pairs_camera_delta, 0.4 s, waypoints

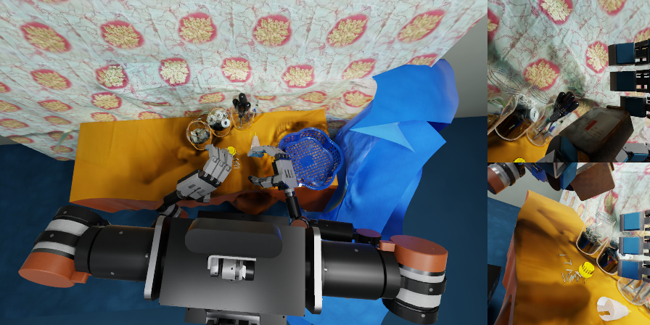R 39 32 1067, -84 19 51, -17 80 -58, 81, tips -101 -52 144, -126 -149 145, -98 -166 142, -70 -182 139. L -113 -5 1040, 6 -80 60, 35 -54 -76, 61, tips -101 55 141, -118 145 144, -79 142 138, -49 153 132. Camera 1238, 0 -31 -95

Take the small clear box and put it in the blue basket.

R: position x=-69 y=-40 z=-4 rotation rx=-5.5 ry=-4.8 rz=-5.4 grip=+2 thumb thumb_x=+1 thumb_y=+0 thumb_z=+0 index index_x=+0 index_y=+0 index_z=+0 middle middle_x=+0 middle_y=+0 middle_z=+0 ring ring_x=+0 ring_y=+0 ring_z=+0 | L: position x=+0 y=+0 z=+0 grip=-1 thumb thumb_x=+0 thumb_y=-1 thumb_z=+0 middle middle_x=+0 middle_y=+1 middle_z=+0 ring ring_x=+0 ring_y=+0 ring_z=+0
